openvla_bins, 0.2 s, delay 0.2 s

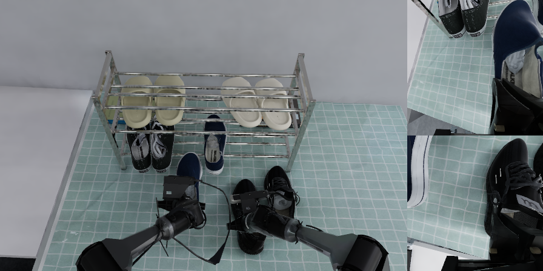R 132 290 1095, -11 32 94, 98 -11 15, 9. L -81 214 1077, -22 7 97, 97 10 21, 8. Camera 1126, 0 -61 -80

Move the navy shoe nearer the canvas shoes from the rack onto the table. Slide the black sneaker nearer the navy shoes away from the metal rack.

128 128 128 128 128 128 92 125 138 130 128 128 130 0
